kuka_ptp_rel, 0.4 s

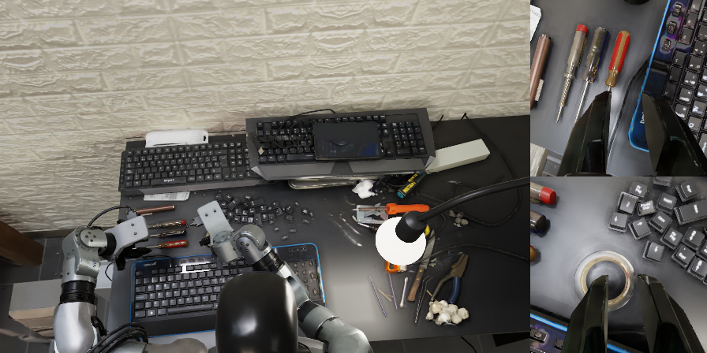R joints -78 22 3 28 49 79 -54, 324 116 44, 52 24 -82, 43 -90 1, 20. L joints -62 99 -53 15 -44 7 -74, 276 276 97, 25 -48 -84, -94 -34 -8, 22. Camera -49 -10 1014, 48 1 -88, -2 -100 -2

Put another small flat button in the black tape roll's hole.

R: PTP_REL {A1 9.92, A2 -8.85, A3 -7.50, A4 -14.18, A5 23.99, A6 9.86, A7 -23.48}
R: GRIP(21.0)
L: GRIP(21.2)
